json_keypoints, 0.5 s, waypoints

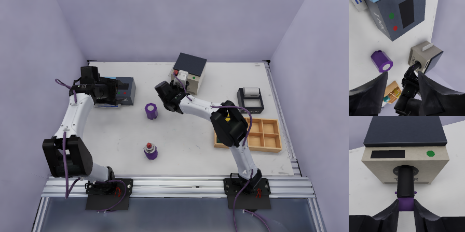R 451 -14 92, 85 -30 -43, -34 -94 -2, 28. L 383 257 189, 59 -20 -78, 77 -16 62, 59. Camera -150 10 957, 47 1 -88, 0 -100 -1
{"right": {"points": [348.7, 22.1, 143.5, 459.2, 8.9, 92.7, 443.1, -36.1, 91.7]}, "left": {"points": [312.2, 280.4, 282.5, 413.5, 250.4, 213.3, 353.3, 263.2, 164.3]}}

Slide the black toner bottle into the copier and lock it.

{"right": {"points": [363.7, 16.5, 144.1, 469.6, -10.2, 93.4, 462.8, -29.0, 93.0]}, "left": {"points": [312.4, 280.4, 282.6, 413.9, 250.3, 213.6, 353.2, 263.3, 164.2]}}
